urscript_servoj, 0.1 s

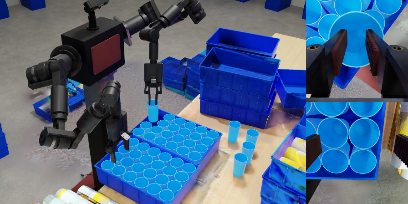R joints -65 49 121 -110 62 143 29, 446 -430 195, 3 1 -100, 2 -100 -1, 86. L joints -37 69 14 -105 -102 52 -57, 355 -42 215, 19 -31 -93, -81 -59 3, 25. Camera 1207 -1295 1268, -46 68 -56, 83 56 0
servoj([-1.1341, 0.8625, 2.1171, -1.9139, 1.0863, 2.4884, 0.5107]) # right
rq_move(0) # right
servoj([-0.6455, 1.2014, 0.2427, -1.8248, -1.7798, 0.9119, -0.9957]) # left
rq_move(181) # left

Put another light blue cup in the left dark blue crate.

servoj([-0.5483, 1.2362, 0.3213, -1.8644, -1.5983, 0.8135, -1.1115]) # left
rq_move(158) # left
